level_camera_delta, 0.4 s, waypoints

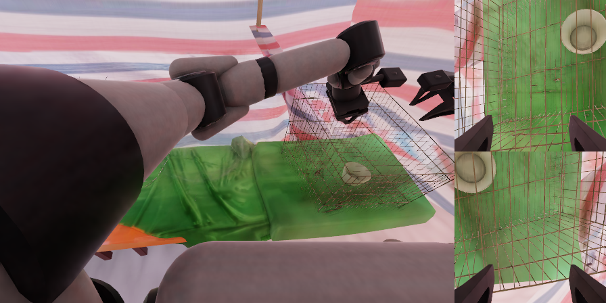R 549 290 446, -19 94 27, -3 -28 96, 53. L 332 294 436, 48 83 26, 3 28 -96, 54. Base. Camera 735, 0 72 69, 100 -1 0

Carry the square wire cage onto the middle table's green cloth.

R498557504498501499501 L502548507500500500501 B500500500
